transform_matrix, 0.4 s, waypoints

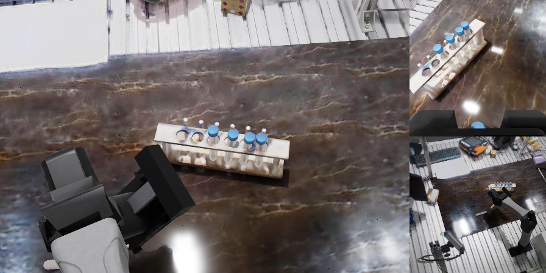R 417 53 110, 42 -60 -68, -88 -44 -16, 16. Camera 149 6 805, 50 -5 -86, -9 -100 0
matrix: 0.206 -0.882 0.424 0.417 -0.669 -0.443 -0.596 0.053 0.714 -0.161 -0.681 0.110; gripper: 0.016

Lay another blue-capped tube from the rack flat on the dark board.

matrix: 0.178 -0.939 0.293 0.375 -0.904 -0.274 -0.328 0.109 0.388 -0.206 -0.898 0.083; gripper: 0.000
